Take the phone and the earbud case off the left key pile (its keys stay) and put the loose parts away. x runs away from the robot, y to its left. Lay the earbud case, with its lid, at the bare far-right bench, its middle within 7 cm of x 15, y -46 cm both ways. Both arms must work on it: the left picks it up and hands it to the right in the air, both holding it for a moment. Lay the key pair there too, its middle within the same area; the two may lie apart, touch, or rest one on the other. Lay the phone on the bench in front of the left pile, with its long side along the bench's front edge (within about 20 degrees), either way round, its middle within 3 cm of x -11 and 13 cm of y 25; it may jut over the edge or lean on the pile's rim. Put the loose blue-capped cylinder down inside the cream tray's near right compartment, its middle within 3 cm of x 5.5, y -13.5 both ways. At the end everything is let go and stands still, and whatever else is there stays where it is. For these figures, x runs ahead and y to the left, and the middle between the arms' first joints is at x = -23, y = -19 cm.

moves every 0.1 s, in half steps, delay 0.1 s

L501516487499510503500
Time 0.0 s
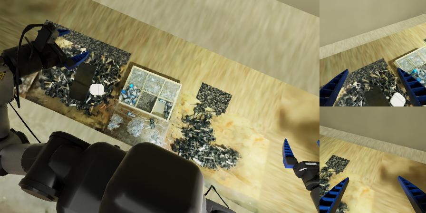C581 R618699250506559580600499493102e578672141 L432700339562557554566499425102e378694247

L500532474500518504500
L498566447496532506487e487484468
L500590425494548511487e484476465
L495606416493552514484
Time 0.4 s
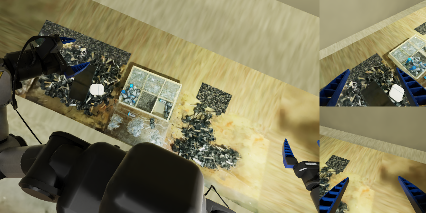C581 R618699250506559580600499493102e578672141 L433712329570561537545502411090e377693244

L498604415492552512490
L501600416492550512486e487476499
L502596418494552511490e483466505
L497576437493538509491
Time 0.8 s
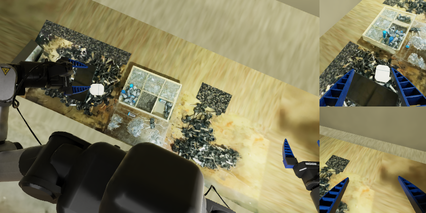C581 R618699250506559580600499493102e578672141 L433733311572569506506503400072e375690243

L498550458494524507500
L499522481499512503500e491482506
L500506496e491480504
L497504499
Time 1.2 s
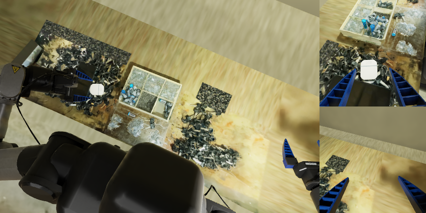C581 R618699250506559580600499493102e578672141 L433739306571570497495501400068e374688244

hold
hold
hold
L504512509
L508526516
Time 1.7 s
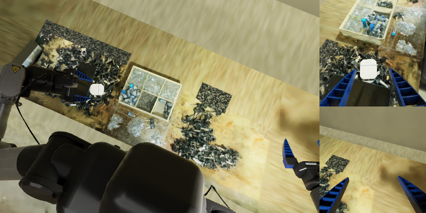C581 R618699250506559580600499493102e578672141 L433740307571570497495500400068e374687245

L508546516500498500500e497490520
L507560512e497488519
L499550498
L502530499
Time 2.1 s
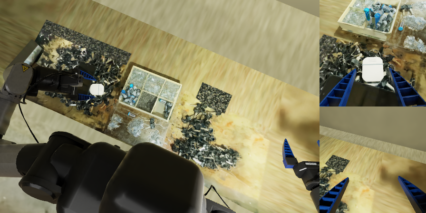C581 R618699250506559580600499493102e578672141 L434750309571571497496500400068e374686248

L503514501
L502504499e497492503
Le495490504
hold
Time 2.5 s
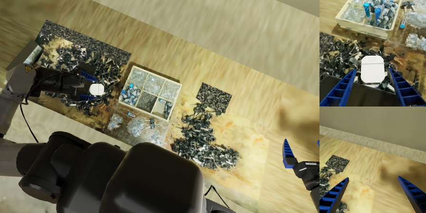C581 R618699250506559580600499493102e578672141 L434752309571570498496500400068e374686248

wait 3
L500502500
L500506500
L501506502
L501506502e495486509
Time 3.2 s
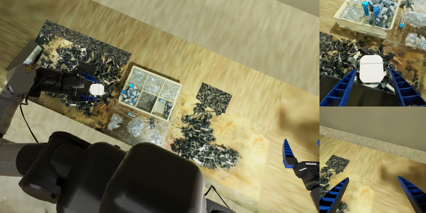C581 R618699250506559580600499493102e578672141 L434752309571570497496500400068e373686249

L499506503e495484509
L495510498
L497508499
L500508500
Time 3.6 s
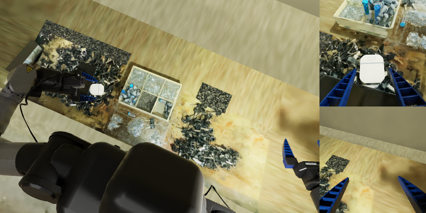C581 R618699250506559580600499493102e578672141 L434753309571570497496500400068e373684250

L500500500
hold
hold
hold
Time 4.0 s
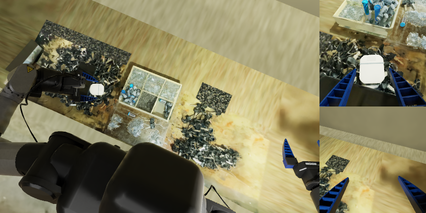C581 R618699250506559580600499493102e578672141 L434753309571570497496500400068e373684250

hold
R481504507500494500500 L499498503500500500488
R461508515501490502500 L499496503501500502488
R423518533503480503495 L499496503501500502467
R395524546505472502495 L500498500500502500473
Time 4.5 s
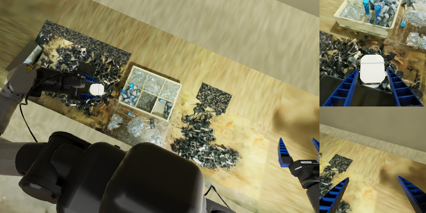C581 R610701253500559581600500501100e578673142 L434753309571571497496500400046e373683250

R380526550505468502493 L504478500500500500484
R380526550503468503495 L508456499500500500484e488466503
R380528550503468503493 L525416497500504500484e483446505
R378528550505466502495 L536388494500506500490
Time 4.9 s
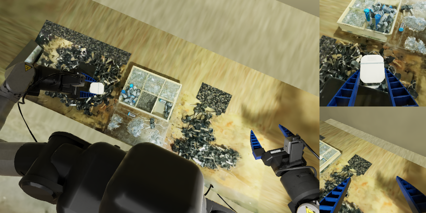C581 R586707263480556581597501523092e581676145 L437743309570571497496499400046e371678252

R375528549503466503493 L574402490502518499490
R375528549503468503495 L604432487500528500490
R375526547505466502493 L626460487502534499490
R375526547503466503495 L634480486502536499490
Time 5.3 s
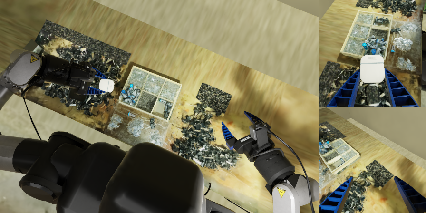C581 R561713274461553575589501545084e588679156 L456728307569571485479500402046e374671264

R377526549503466503494 L635488483500538500490
R375524549505466502500 L636486485502540499490
R378524550505468502493 L637484487502538499490
R375524549505466502495 L641482487501538497490
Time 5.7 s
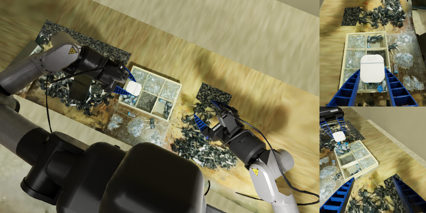C581 R536719284444550566576501565076e593687174 L483727303562571467454499411046e387674285

R379522548504466505493 L606484490503528497490
R384522548504468505495 L572488493501518497490
R413516536503478501500 L533496498500510500490
R440510524503484501500 L513496499e507476512
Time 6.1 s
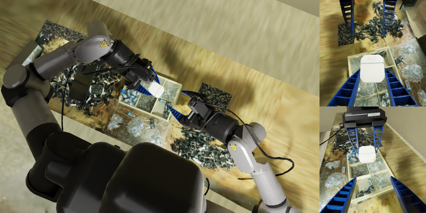C581 R514723293430547554561500579070e590698193 L499725302557571459442500419046e403681297

R472506511501492502500 Le494474507
R493504503
hold
hold
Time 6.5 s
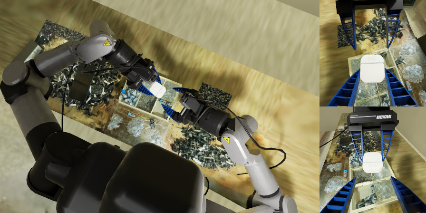C581 R510724294428547551558500581070e588700199 L500725302557571459441500419046e403678298

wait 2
R490502506
R481502512
R473500519
R468500523
R471500520
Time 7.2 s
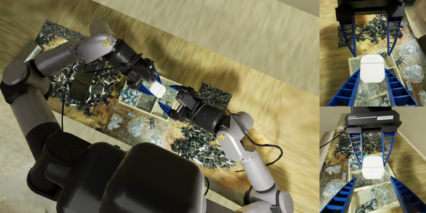C581 R505724298428547551558501581070e586702203 L500725302557571459441500419046e403678298

R476500516
R488502509501500497460
R496500501501500497460
R499500498500500500475
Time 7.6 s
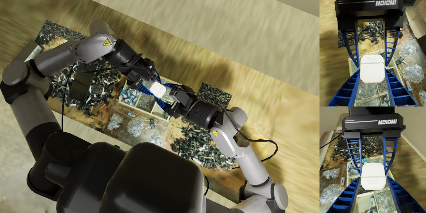C581 R503724300429547552558500581047e584703207 L500725302557571459441500419046e403678298

R498498501500500500484
R498498501500500500484
R499498498500500500484
R499498498
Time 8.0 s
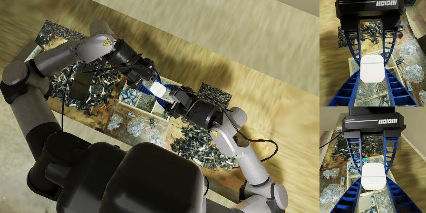C581 R502724300429548551559500581047e584703207 L500725302557571459441500419046e403678298

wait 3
L500500500500500500520
L500500500500500500520
L500500500500500500514
hold
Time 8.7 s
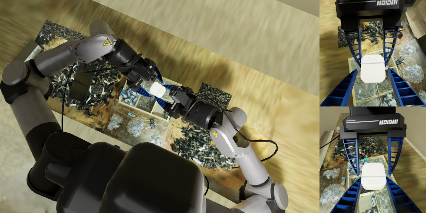C581 R502724299428547551558500581047e584703206 L500725302557571459441500419065e403678298

hold
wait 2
R518502497 L483500511
R538506493500504500490 L468500523
R581512487500510500490 L453504529503504501500
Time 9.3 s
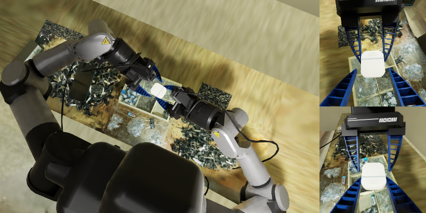C581 R506725299429547552559500581047e585702202 L496724304557571458441500419065e402677298

R606516475500512500490 L446506526507510502500
R623520475500516500490 L454512503519528505500e493466505
R627520473498516501490 L466518479530546510500e505460513
R632522474497516499490 L473518464534554510493
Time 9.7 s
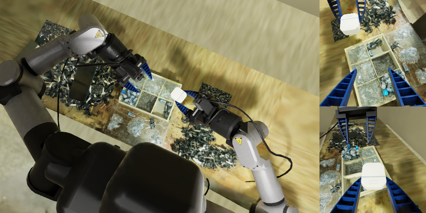C581 R528727293433546558565500576047e590698189 L487727305546579458425508434065e401673298

R631522472497516499490 L476520460534556510493
R628522471497516499490 L477520459534558510493
R631522472497516499490 L480518456536558509500e517468515
R629522473498516501490 L480520456536558509494e514464514
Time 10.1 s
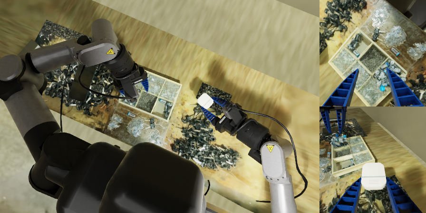C581 R554731287439547564572500569047e591694177 L482732297523591466405514474056e404669301

R629520473498516501490 L476520460537558511500
R628520471498516501490 L475522458536560509495
R631518472500516500490 L480524454536560509500
R623528473500514500490 L477536453532554509495e534492516
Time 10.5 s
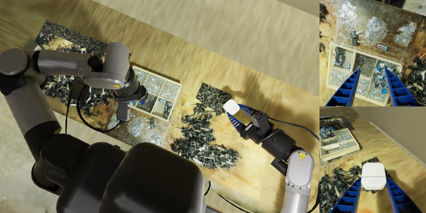C581 R580735281445547570578499562047e591693174 L477737289505599488402507519049e408666303

R613536475498514501490 L478546451529552508500e539498517
R578558484498510501490 L482546464517530506500
R550576491500506500490 L489544472503510503500
R521584494 L492526486
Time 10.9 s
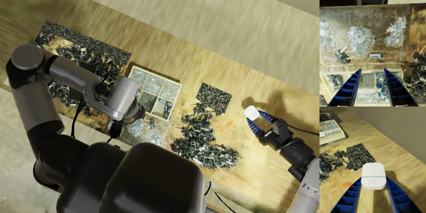C581 R598746277450547573582498557046e590695178 L474746283500600501409500541046e414666306

R511578496 L496508489e507474506
R502554499 L500502496e507460508
R498532501 L497500503
R498512501
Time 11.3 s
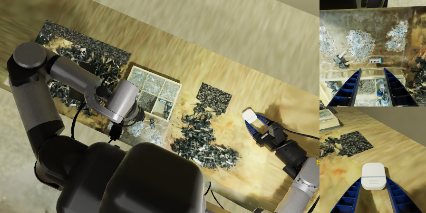C581 R599757276451547573583499556046e589698184 L474747281500600501409500541046e415664306

R498506501e506494504
hold
hold
hold
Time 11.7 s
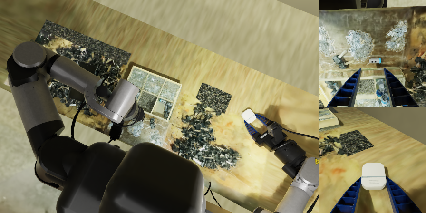C581 R599758276450547573583500556046e589698184 L473747281500600500409500541046e415664306

hold
hold
R500500500500500500519 L494514502
R500500500500500500519 L490528506
R500500500500500500513 L490546502
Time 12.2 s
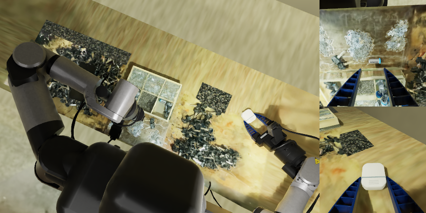C581 R599758277450547573583500556062e589698184 L473749282500600501409500542046e414665306

L496558500e507514502
R500480496 L498548494e512504504
R501462491 L497530499
R502426484 L499514498
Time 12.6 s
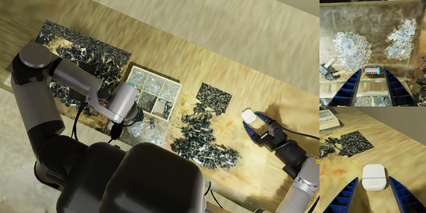C581 R599754276450547573583500556063e590696181 L472759282500600501409500541046e415667306

R504398477 L499504498
R503414480e520450453
R500446485e514460471 Le509484505
R498480490 Le509484505
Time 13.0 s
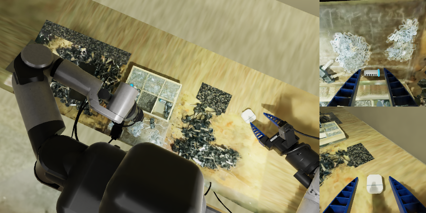C581 R600738273450547573583500556063e593689173 L472759282500600500409500541046e415667306

R500494496
hold
hold
L500500500500500500460
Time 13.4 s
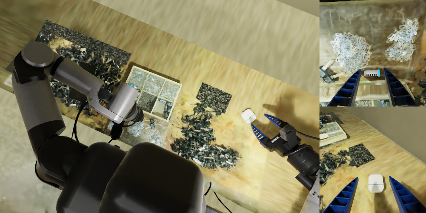C581 R600737272450547573583500556063e593687172 L472759282500600500409500541046e416666306

L500500500500500500460
L500500500500500500469
L500500500500500500470
L500500500500500500470
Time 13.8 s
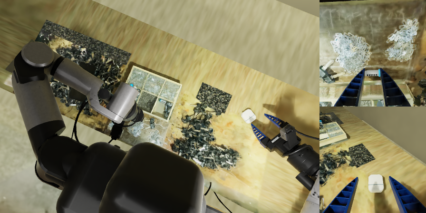C581 R600737272450547573583499556063e593687172 L472759282500600500409500541030e416665306

L500500500500500500470
L499478498
L499458498
L506432500499494498490
L512416502500486500490
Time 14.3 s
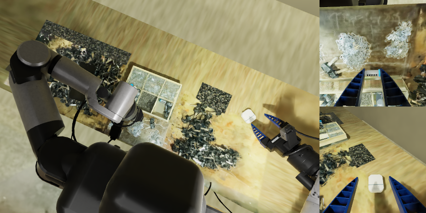C581 R600737272450547573583500556063e593687172 L472751281500600499408500539030e416661307

L532438509504460499490
L548466513504438499490
L552486512500436500490e553486514
L555494513500434500490e554484511
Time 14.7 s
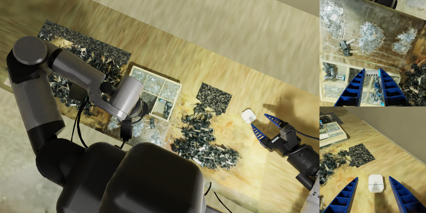C581 R600737272450547573583500556063e593687172 L480742283500600499400500499030e422657308

L553498514502432499490
L552498512502432499490
L549496511500434500490
L552496512500434500490e550488502
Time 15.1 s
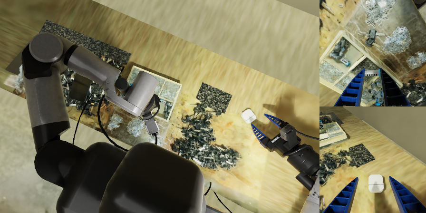C581 R600737272450547573583500556063e593687172 L490742286500600500415500448030e432656310

L552498512500432500490e554482500
L552500512500432500490
L545522510500442500490
L538542509500450500490
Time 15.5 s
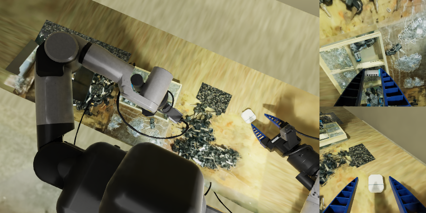C581 R600737272450547573583500556063e593687172 L501743289501600500451500413030e441656310

L520566501498474501490e533524498
L505580496e525528497
L496560500
L496536495
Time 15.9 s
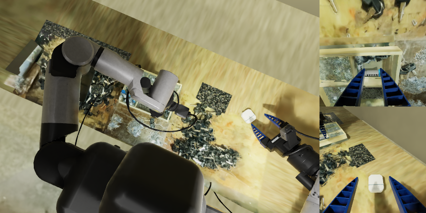C581 R600737272450547573583500556063e593687172 L503756289500600499462500408030e446660309

L501516497
L499506496
hold
hold
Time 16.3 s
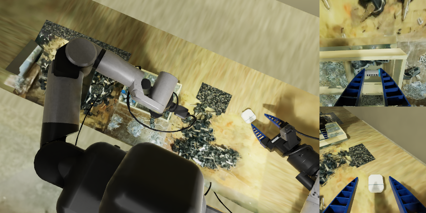C581 R600737272450547573583500556063e593687172 L503758289500600499461500408030e447662309

hold
L501502497500500500514
L501500497500500500509
L501500497500500500507
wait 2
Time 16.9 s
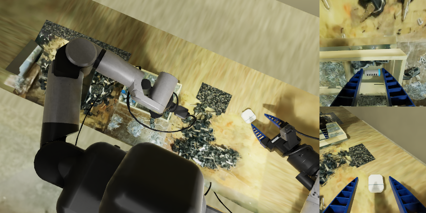C581 R600737272450547573583500556063e593687172 L503758289500600500462500407039e447662309

hold
L499480498
L500462500
L496422506502498499500
L491390506502494499500
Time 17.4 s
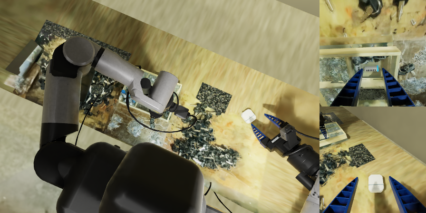C581 R600737272450547573583500556063e593687172 L502750288500600499462499407039e443657309

L459400521502470499509
L423424533502450499509
L397460539500440500514e387450487
L391484539500436500510e383462475
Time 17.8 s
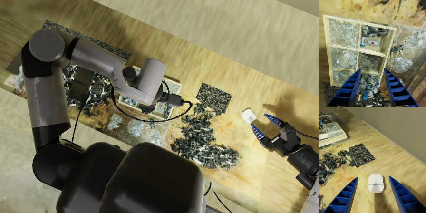C581 R600737272450547573583500556063e593687172 L488734294501600499494499400052e428647307

L384494539501432502515
L385496537500432500511
L385498537500432500516
L387498534498432501511
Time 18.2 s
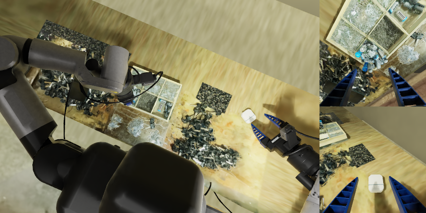C581 R600737272450547573583500556063e593687172 L465733302500600500543500410071e405641299

L387498534498432501515
L385498537500430500510
L384498539500430500515
L384498537500432500511
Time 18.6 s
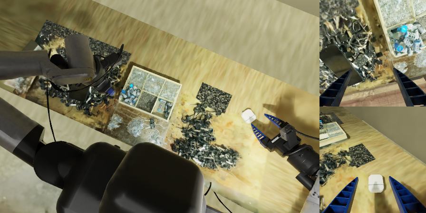C581 R600737272450547573583500556063e593687172 L441732310501600500581500442090e388638285

L388518538500444500511
L394538538498454501506
L426542525499474503500
L456536515501492502500
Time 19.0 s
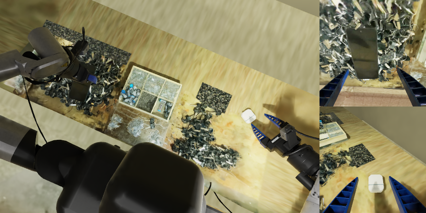C581 R600737272450547573583500556063e593687172 L421738317500600500596500471101e381637277

L481520507
L492506501
hold
hold
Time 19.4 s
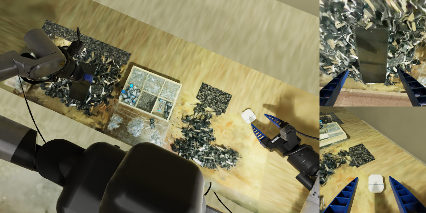C581 R600737272450547573583500556063e593687172 L419741318500600500596500471101e381638277

L500516500
L500532500
L500548500
L500558500
L499546496
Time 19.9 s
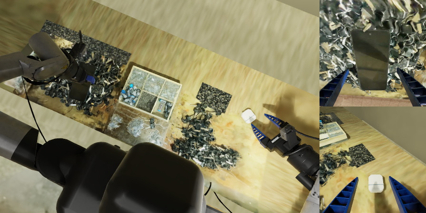C581 R600737272450547573583500556063e593687172 L420750319500600501596500471101e383640280

L497528497
L498512501
L498504501
hold
